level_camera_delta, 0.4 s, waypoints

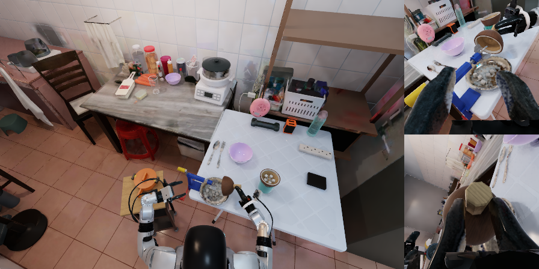R 165 904 403, -45 -1 89, 37 91 20, 25. L -105 840 376, 89 19 41, 33 34 -88, 46. Camera 1034, -1 76 65, 100 2 0

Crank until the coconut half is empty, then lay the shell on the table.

R520475525482504452475 L499505499497500501501
